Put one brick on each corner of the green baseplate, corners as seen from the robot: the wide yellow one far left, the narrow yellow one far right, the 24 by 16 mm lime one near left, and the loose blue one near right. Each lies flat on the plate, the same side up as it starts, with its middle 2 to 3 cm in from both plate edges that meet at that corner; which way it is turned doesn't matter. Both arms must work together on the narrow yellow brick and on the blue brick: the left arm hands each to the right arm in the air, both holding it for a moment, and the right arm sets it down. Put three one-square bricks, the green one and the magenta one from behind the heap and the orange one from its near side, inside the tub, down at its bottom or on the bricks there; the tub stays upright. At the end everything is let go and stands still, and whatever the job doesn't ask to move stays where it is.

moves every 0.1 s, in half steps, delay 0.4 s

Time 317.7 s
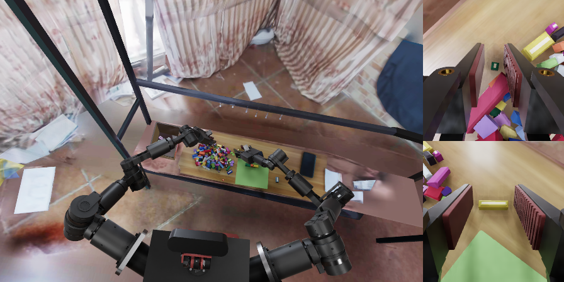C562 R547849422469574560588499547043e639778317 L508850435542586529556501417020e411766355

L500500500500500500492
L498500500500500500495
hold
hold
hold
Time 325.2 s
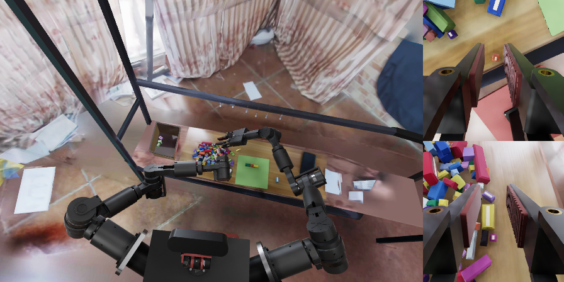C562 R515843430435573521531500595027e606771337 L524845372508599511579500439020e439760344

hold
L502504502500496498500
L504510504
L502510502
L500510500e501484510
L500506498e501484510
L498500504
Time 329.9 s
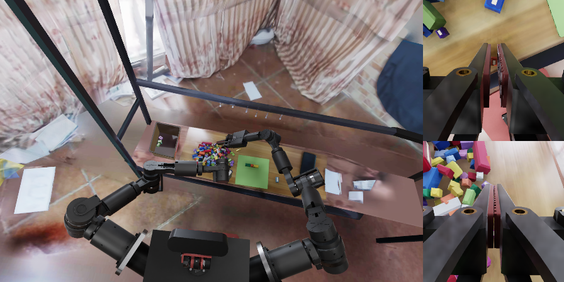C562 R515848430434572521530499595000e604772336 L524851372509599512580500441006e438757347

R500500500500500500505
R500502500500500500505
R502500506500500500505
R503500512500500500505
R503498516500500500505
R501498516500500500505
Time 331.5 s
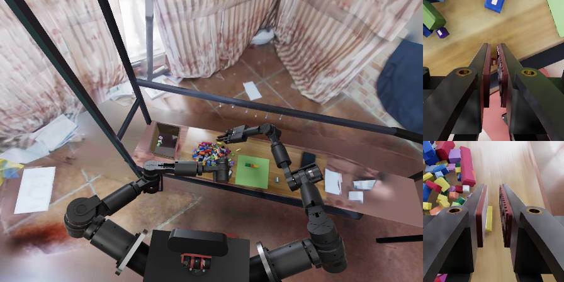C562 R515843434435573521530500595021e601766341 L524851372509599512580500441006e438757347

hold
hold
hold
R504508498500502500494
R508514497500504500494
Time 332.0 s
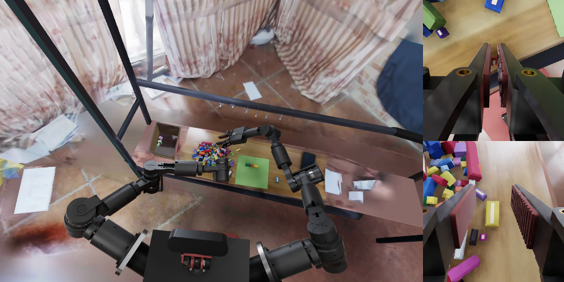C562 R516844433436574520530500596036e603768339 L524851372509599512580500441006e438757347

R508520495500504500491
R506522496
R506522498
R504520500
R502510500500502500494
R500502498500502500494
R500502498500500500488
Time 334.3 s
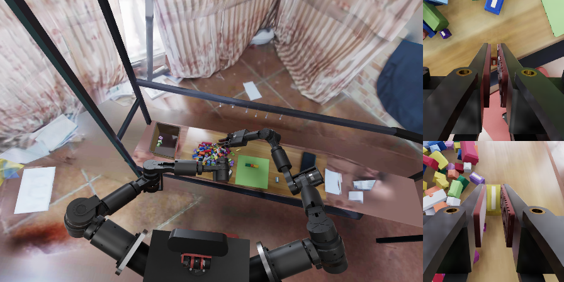C562 R517849433437574522532499595014e603770338 L524846372509599512580500440006e436754350

R494482504 L393454565495528508500
R496482504 L389458566495528510500
R497480506 L389458566495528508500
R504480496 L389458566493530509500
R513480487500498500500 L387458566493528509500
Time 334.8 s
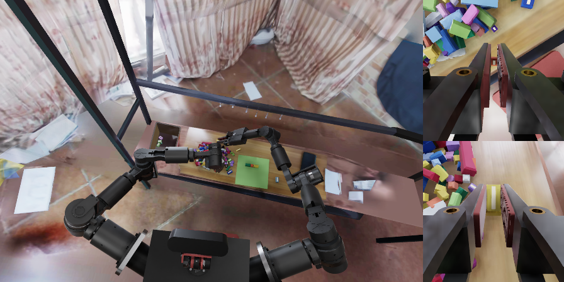C562 R516847434437574522533500595014e602769339 L510832381505600508567503426006e427747359

R519480482 L389460566493528507500
R521480482500496500500 L389462566493528507500
R524484480 L387470566491528509500
R528486478500496498500 L385476566491530509500e460486507
R536492471500494498500 L383484566491528507500e464490505
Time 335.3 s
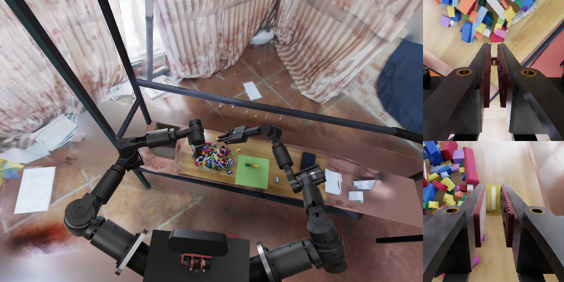C562 R517841433436574522532499595014e606768339 L481822397497600501540502409006e410741367

R543494466500494500500 L385492564488528505500
R549498464500494500500 L390514557490526505500
R549496466500494500500 L396532551490522505500
R553496461500494500500 L430568526494512502500
R557496457500492500500 L460600501
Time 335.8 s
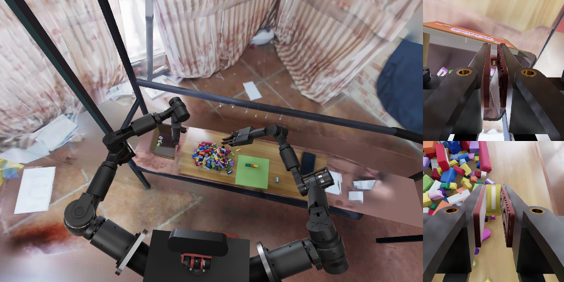C562 R524837426436574519527499596014e615770336 L451815414490599494508495400006e398736370

R560498455500492498500 L479610490
R562500453500494498500e549512464 L487608491
R566506450500492500500e547514458 L496586494
R568512450500492500500 L498564496
R548532470 L498540498
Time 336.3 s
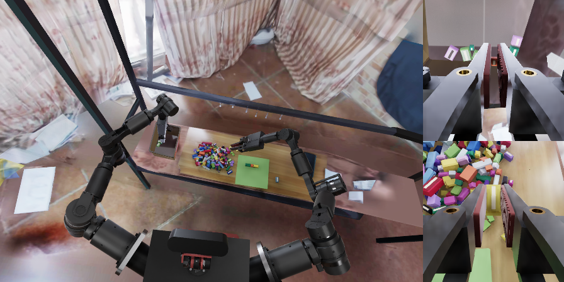C562 R537836416435574515521499598014e629773329 L432831422486599491495490401006e393740369

R525552488 L500524498
R510538495 L500510498500500502519
R506522496 L500502498500500500519
R502510500 L500500500500500500514
Le506508498
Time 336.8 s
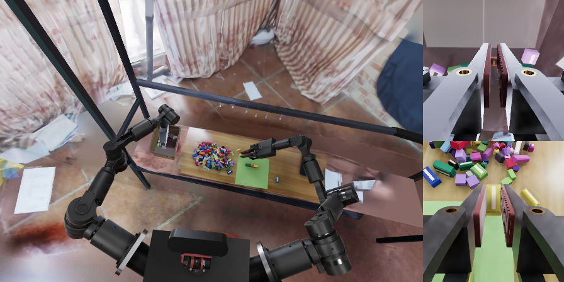C562 R551840406434575511515498599014e639775321 L431848422486599491495490401006e395747367

hold
hold
hold
hold
hold
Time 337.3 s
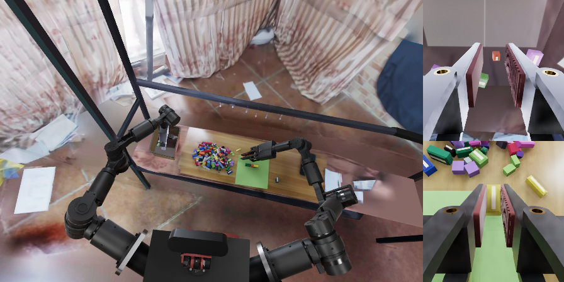C562 R552844405434575511515499599014e639777320 L431849422486599492495491401023e396748366

hold
hold
R498506502
R496512504
R496516504
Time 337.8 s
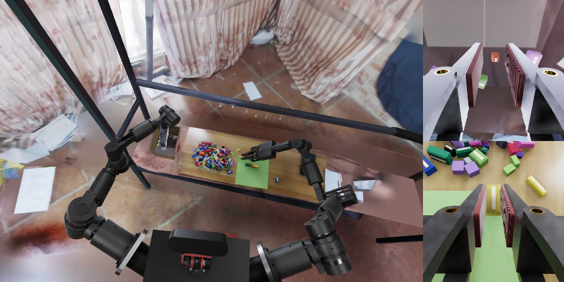C562 R552844405434575511515499599014e639777320 L431849422486599491495491401023e396749366

R498518504
R500516502
R502514500
R502506500
hold
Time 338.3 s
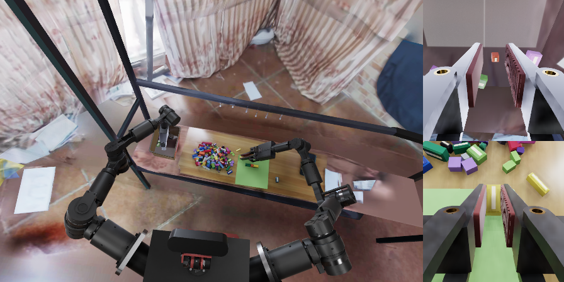C562 R552847406434575511515499599014e637777320 L431849422486599491495491401023e396749366

hold
hold
R500500500500500500517
R500500500500500500517
R500500500500500500512
hold
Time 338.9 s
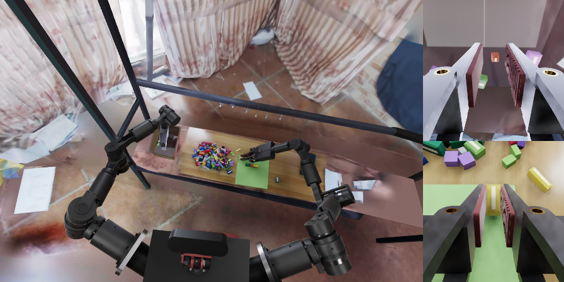C562 R552849406434575511515499599014e636778320 L431849422486599491495490401023e396749366

hold
hold
hold
R498488500
R496474500
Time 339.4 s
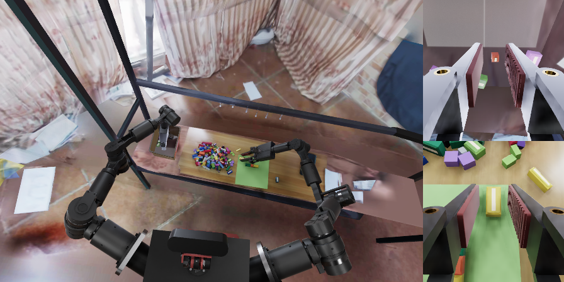C562 R552849406434575511515499599030e637778320 L431849422486599491495490401023e396749366

R484454501500510498500
R472436502500518496500
R460452501501536494511
R452474502501556494511
R445482495506558498507
R441482495510556499500
R445494493510552505500e429568438
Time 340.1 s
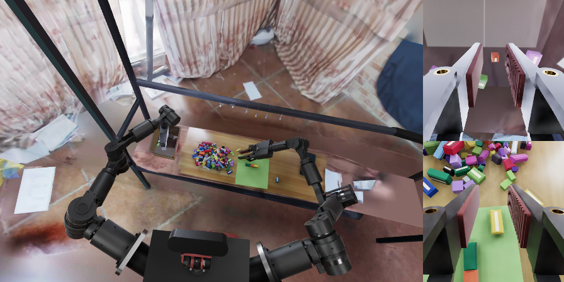C562 R547839407437576518529501596031e638778318 L431849422486599491495490401023e396749366

R449504492513548509500e409574421
R473530488506528505500
R491546487
R503536494
R504522496
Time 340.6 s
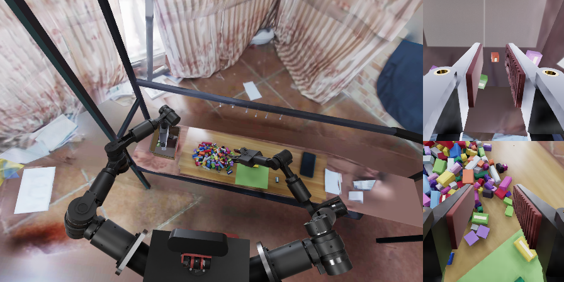C562 R535835407456574552576499565039e631789306 L431849422486599491495490401023e396749366

R502510498
R500504498
hold
hold
hold
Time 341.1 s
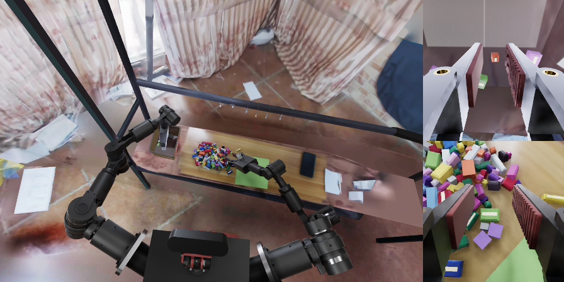C562 R533843405459572556581499559039e625795298 L431849422486599491495490401023e396749366

R502502500500500500494
R500502498500502500494
R502504496500502500488
R502504496500500500488
R502504498500500500488
R500504498500502500488
R500506498500502500489
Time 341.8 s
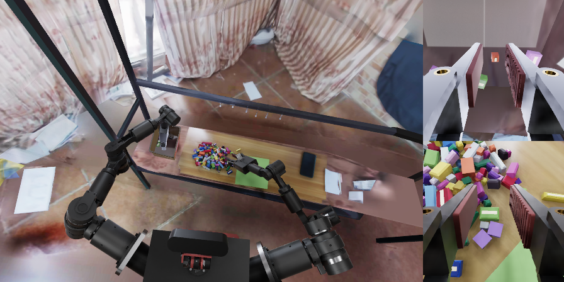C562 R533844405460572556581499559030e625795297 L431849422486599491495490401023e396749366

R500508496500500500491
R502516498
R502522500
R502520500
R500516498
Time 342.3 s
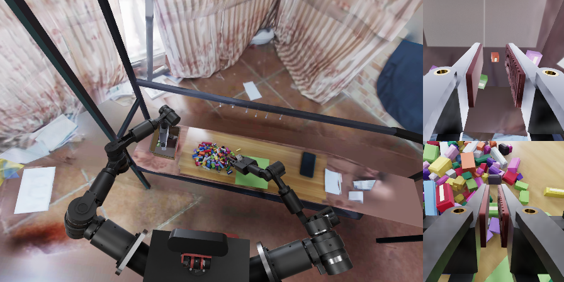C562 R533845404460572557581499558007e625795296 L431849422486599491495490401023e396749366

R500510500
Re506496505
Re506496505
hold
hold
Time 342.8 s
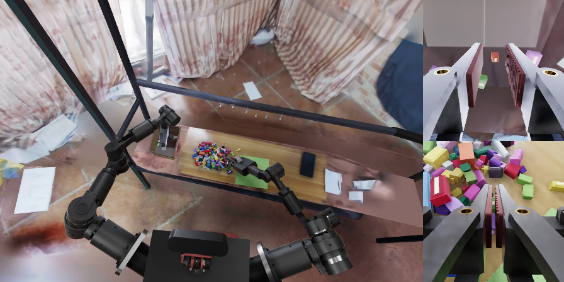C562 R533848404459571557581499559003e625796295 L431849422486599491495490401023e396749366

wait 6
R504500504
R509500507
R513498509
R515498511
R517498511
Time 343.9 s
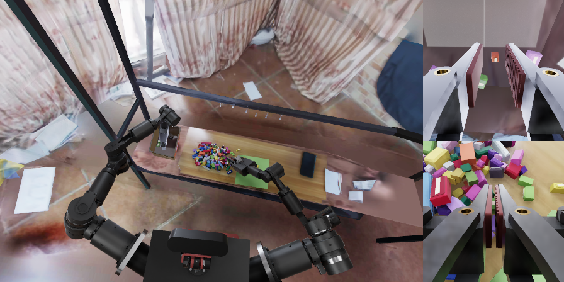C562 R533848404459571557581499559003e626795295 L431849422486599491495490401023e396749366

R515496511
R509482509
R501470506500500498500
R492476501496500496539
R482480496496500496539
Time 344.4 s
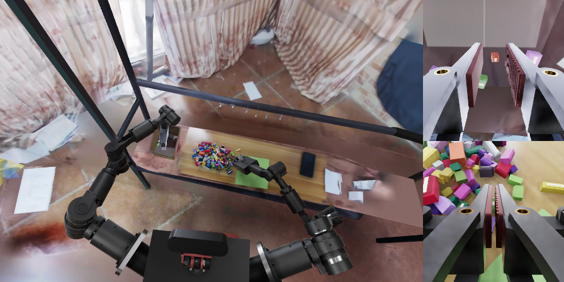C562 R536848406459572557581500559003e627794297 L431849422486599491495490401023e396749366

R488494497498500498528
R494506501500500500508
R498506500
Re508496503
Re508496505
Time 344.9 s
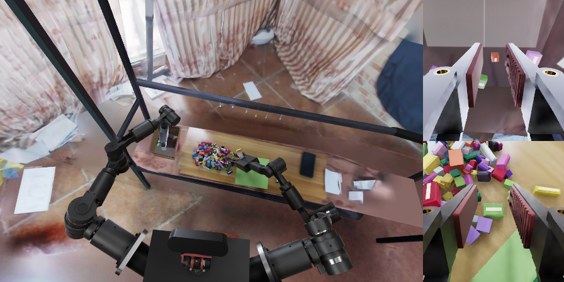C562 R536844406462574555581499558037e626793300 L431849422486599491495490401023e396749366

hold
hold
hold
R502504504500500500494
R505510508500500500494
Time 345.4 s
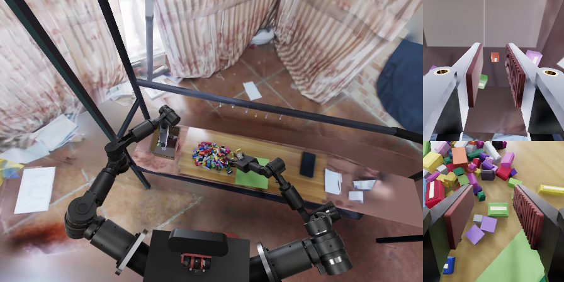C562 R535846406462575554581499558041e626793301 L431849422486599491495490401023e396749366

R504516506500502500495
R504520502
R504518500
R502516498
R500508498500500500494
R500502498500500500494
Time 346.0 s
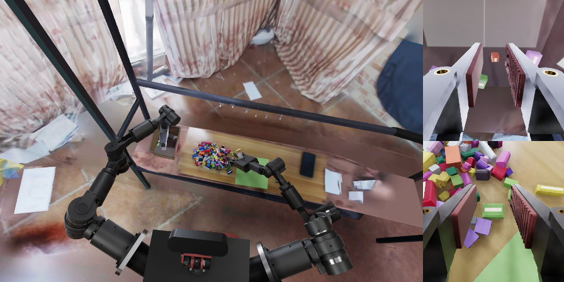C562 R536848407462574555582499558035e626793300 L431849422486599491495490401023e396749366

R500500500500500500488
R500502500500500500491
R500500500500500500494
hold
hold
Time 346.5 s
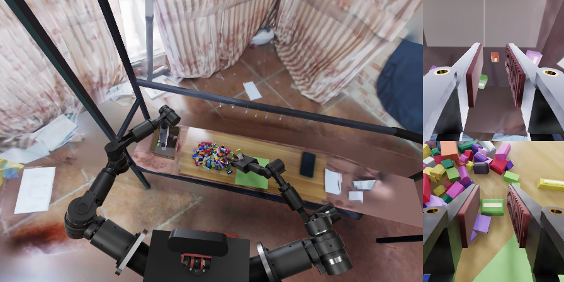C562 R536850407462574555582499557027e626794300 L431849422486599491495490401023e396749366

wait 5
R498494502 L500486500
R498490504 L500470500
R498488504 L502432502
R498488504 L502402506
R497484506 L513380513
R497480506 L523370516
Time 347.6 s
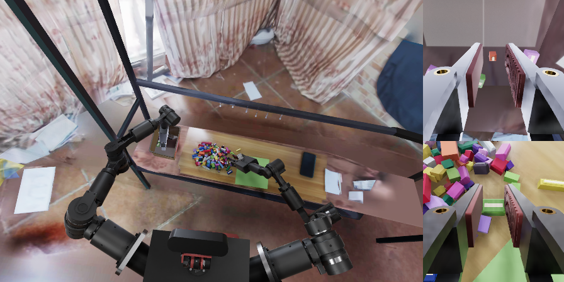C562 R536850407462575555582499558022e626793300 L431847421485598491495490401023e396747367

R497474506 L566400519513484491496
R497472506 L602432519525468484500
R496474502500498500500 L622472518528464480500
R498474500500496500500 L632498517530462477500e513534491
R504478480498484498500e538478521 L634514513528462476500e517546487
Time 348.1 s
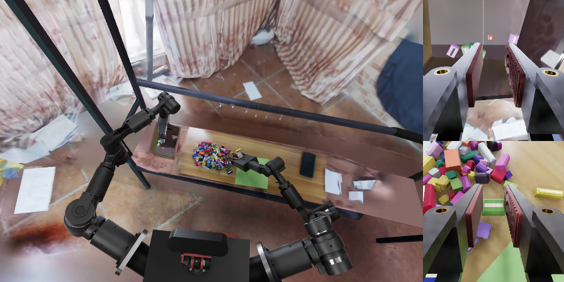C562 R535845408462575555582499557022e626792302 L437819424488599494502494400023e396738370

R509482461496474494500e556468521 L635522511526462472500
R514484457496472494500 L631530511524464470500
R512484455498472496500 L629538509523464468500
R515490445498466498500 L629542507521464466500
R521496434496460498500 L629544507517466466500
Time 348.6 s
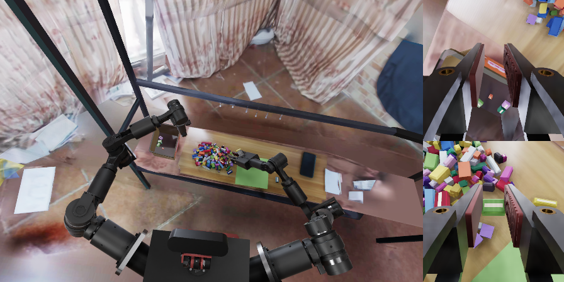C562 R535839406458576551577499564022e630789306 L468817429506598517539514409020e398742368

R524498428496460500500 L627544507515468465500
R522496426498458502500 L629544507517468462500
R525500418501454506500 L617550504515472465500e560560447
R529502413501452510500 L608556501511476467500
R527532442499472506500 L562564493504486480500
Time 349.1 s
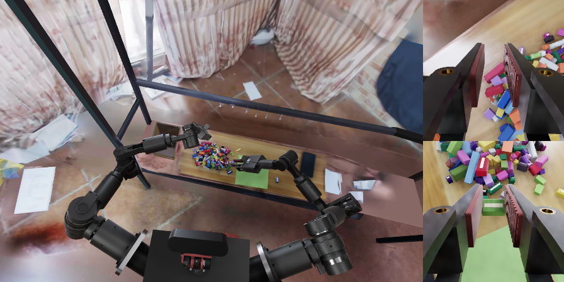C562 R538836390446578532550499587022e645780308 L503825433526587542574510433020e406755362

R522558476496492502500 L519564486
R511546491 L497546492
R504526496 L498524494
R502510500 L500510496
hold
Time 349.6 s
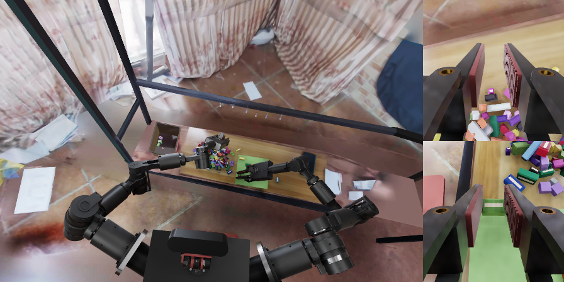C562 R544841372435575511515498599022e657774302 L527840433537574556587493451020e419767350

hold
hold
L500508496
L497516492
L495522492
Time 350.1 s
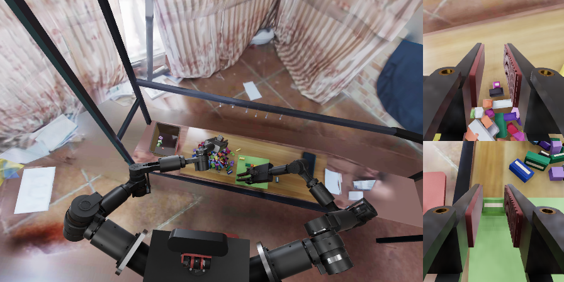C562 R545844372434575511515499599022e656776300 L526843433537574556587493451020e419769349

L496524494
L495522492
L495518490
L497510488
L495504486e489496507
L497502492e491494509
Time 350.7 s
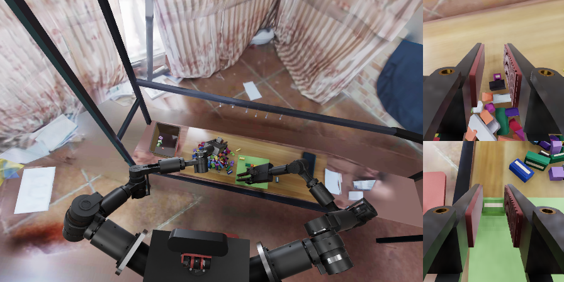C562 R545844372434575511515499599022e656776300 L525848431537574556587493451020e418771348

hold
hold
hold
L496498502
L494498504
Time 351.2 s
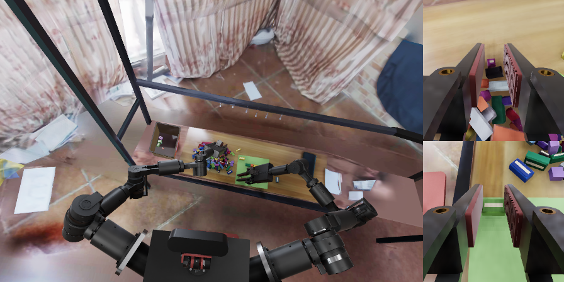C562 R545844372434575511515499599022e656776300 L526850428538574556587493451020e417772347

L496500502502498500494
L498500500502498500494
L500500498500500500490
L500500500500500500493
hold
hold
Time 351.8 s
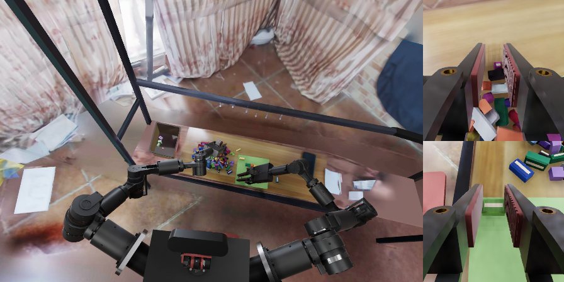C562 R545844372434575511515499599022e656776300 L524850429537574557587493452014e416772348

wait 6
R502510496
R503518494
R505520494
R504518498
R502512498
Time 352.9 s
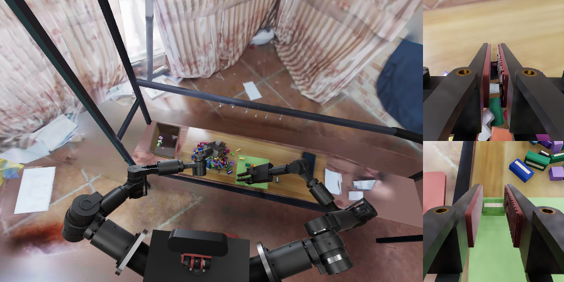C562 R545845372434575511515499599022e656776300 L524850429537574557587493452007e416772348

hold
hold
hold
hold
R498502502
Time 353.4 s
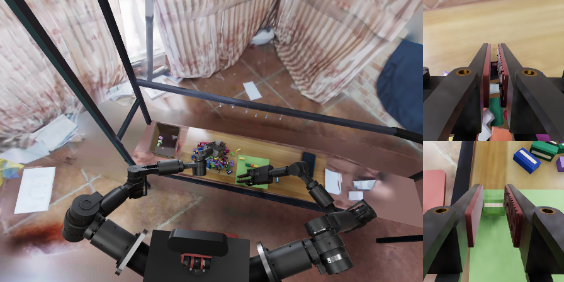C562 R546848371434575511515499599022e656777298 L524850429537573557587493452007e416772348

R496502502
R498502500500500500517
R500500500500500500517
R500500500500500500512
hold
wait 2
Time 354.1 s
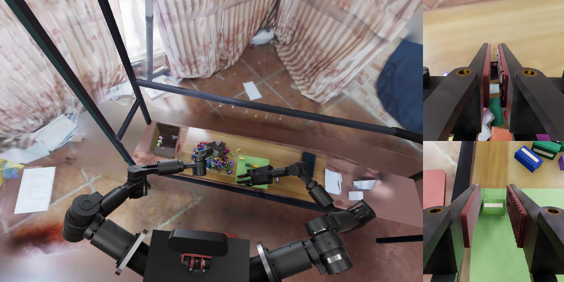C562 R545849370434575510515500599031e656777298 L524850429537573557587493452007e416772348

hold
R496484500 L504490506
R494470501 L509478513
R505450508490512497500 L511462515
R515436511477524494500 L511450515
R530454522467542489500 L473438508497510514500e479458540
R544478526455558486500 L436430503496520528500e458446554
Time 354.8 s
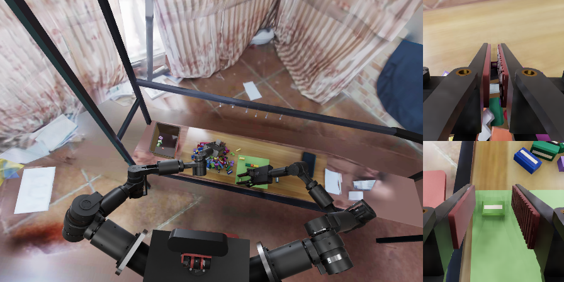C562 R545848371434575511516500599038e656776299 L525849430537574557587494452007e416771348

R549486528454562484500 L400434502493528537500
R547486530456564482500 L379444496490536543500
R547484530460566481500 L371444499488538543500
R547484530464568483500 L373444497487538541500
R547486528468568483500 L373444497485538539500
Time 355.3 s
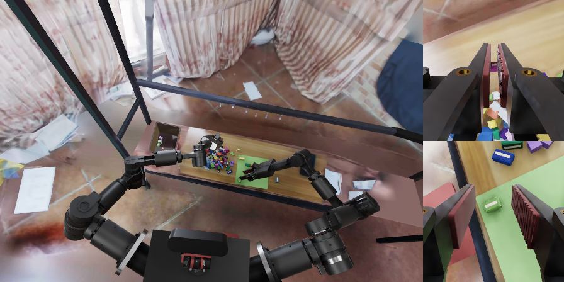C562 R552837374445583509554528579038e657770308 L517836431531580551581506441006e413762356

R546486526468570481500e463498539 L373446495481540540500
R545484528472572480500e459502540 L373454495479542538500
R543484529474574482500 L369462495477544534500
R545484528478576482500 L367472495475546532500
R544484526482576479500 L365482493473546532500e491478507
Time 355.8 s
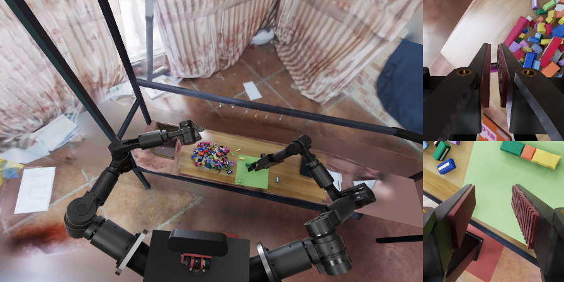C562 R567834382468594506595532505038e650766320 L480821428508595529538524411006e400745367

R544484526486574479500 L371504493472540528500e494494502
R542486527488574479500 L379524492472536524500
R534490521493558483500e456504524 L413564495481522514500
R523490514495542488500e465506515 L448598496492506505500
R513494509497528492500 L467612495
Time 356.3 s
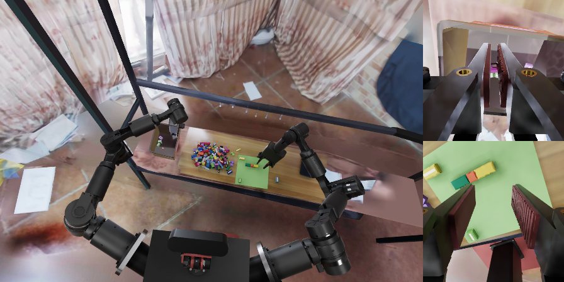C562 R578830388487599503578513438038e641766329 L448816426487599509492508401006e396737370

R509496507499516494500 L480612498
R504498504500508498500 L490590497
L496566496
L500542498
L502524498
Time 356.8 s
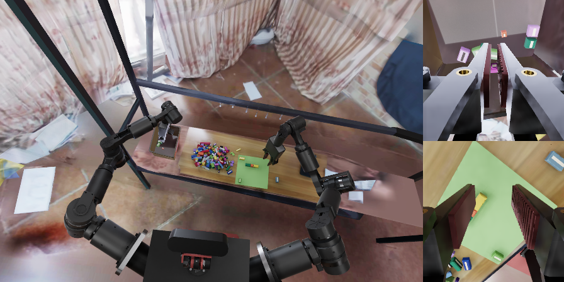C562 R586828392500600501544501410038e633765334 L431836426479598500477495403006e394743368

L502510500500500500519
L500504500500500500519
L500500500500500500514
hold
hold
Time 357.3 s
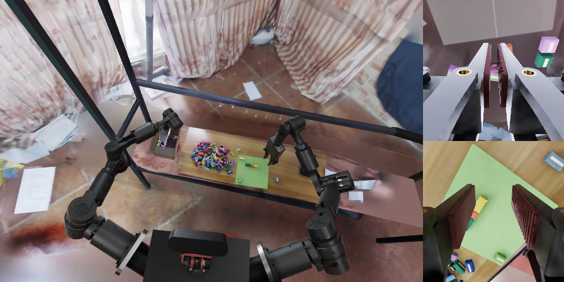C562 R586828392501600501542500409038e633765334 L430849425479598500478495403008e396749366

hold
hold
hold
hold
hold
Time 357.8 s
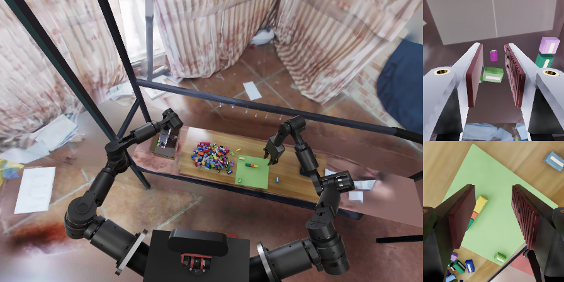C562 R586828392501600501542500409038e633765334 L430849425479598500478495403023e396748366

hold
L500484500
L500470500
L502434500
L506398501
L520378504
L532370503502500498500
L573402486509490487505
L604436469514482479505
L617474456516482473500
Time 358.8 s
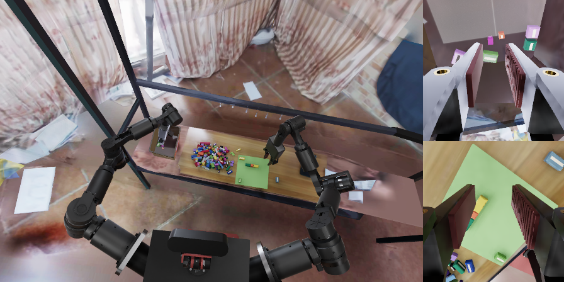C562 R586828392501600501542500409038e633765334 L431830425478598499478494403023e394743368

L624498451517480468500
L624514449513480469500e494558482
L624518447513478469500e504564480
L626526445511478467500
L626530445509482467500
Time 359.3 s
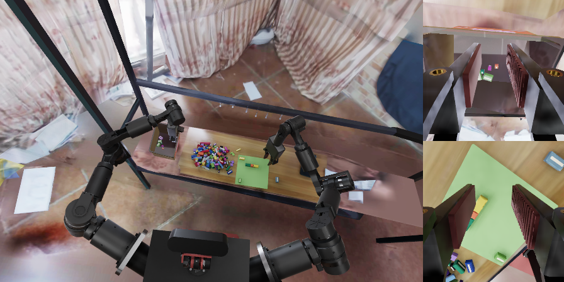C562 R586828392501600501542500409038e633765334 L458815417497599510496510401026e393740369

L622532448509480465500
L624534445507480465500
L622534444505482465500
L624534443505482465500
L624534443503482466500e535576441
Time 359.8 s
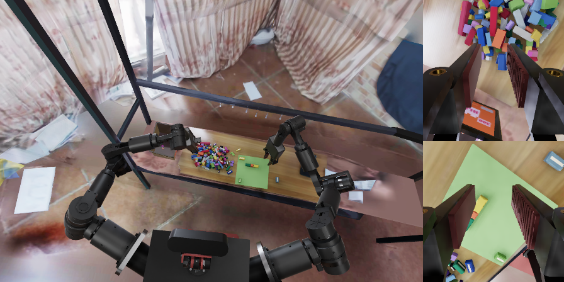C562 R586828392501600501542500409038e633765334 L487820406522595522522517404026e393754364

L624534443503482464500e540576432
L616540444501484466500
L606546445501488468500
L557556463500492482500
L512566477500498496500
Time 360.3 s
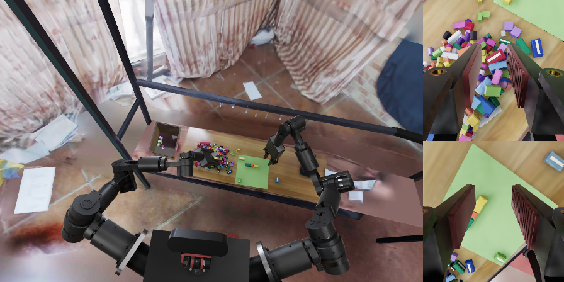C562 R586828392501600501542500409038e633765334 L521827393547582534546510412026e400771352

L497546492
L496526496
L498510498
Le495494508
Le497494508
